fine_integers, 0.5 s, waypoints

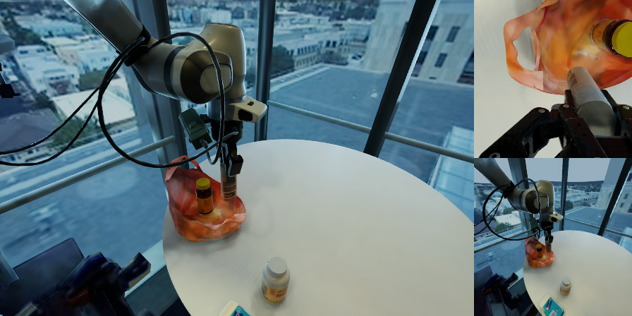R 522 -26 154, 0 0 -100, 47 88 0, 33. Camera 160 -364 516, 65 55 -53, 65 -76 0
52195,-2645,15362,7623,30463,7,3315

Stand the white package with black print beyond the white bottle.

57367,-20445,14480,1532,31375,65,0
